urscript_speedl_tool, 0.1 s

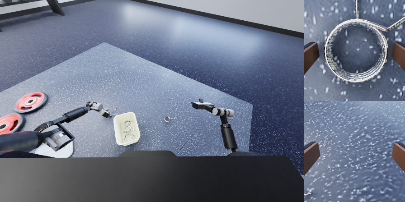R 447 795 560, -3 69 72, 100 2 2, 74. L -442 1009 533, 16 96 21, 79 0 -61, 74. Base. Camera 1028, 3 81 58, 100 -3 0

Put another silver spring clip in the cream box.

speedl(in_tool([0.000, 0.000, 0.000, 0.00, 0.00, 0.00]), a=5) # right
rq_move(0) # right
speedl(in_tool([0.000, 0.000, 0.000, 0.00, 0.00, 0.00]), a=5) # left
rq_move(141) # left
set_base([0.000, 0.000, 0.00])
